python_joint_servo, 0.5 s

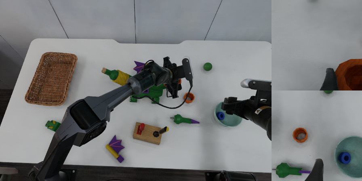R joints -6 49 -43 0 49 0, 240 -328 271, 61 -2 -79, -9 -99 -4, 74. L joints -49 133 -114 -2 38 36, 394 -154 163, 38 -48 -79, -92 -20 -32, 58. Camera -3 -1 855, 44 3 -90, 1 -100 -3
right.servo_j([-0.102, 0.847, -0.748, 0.005, 0.848, 0.007])
right.gripper.move(0.074)
left.servo_j([-0.850, 2.316, -1.987, -0.036, 0.662, 0.634])
left.gripper.move(0.058)

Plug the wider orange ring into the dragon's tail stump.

left.servo_j([-0.841, 2.313, -1.959, -0.045, 0.637, 0.645])
left.gripper.move(0.016)
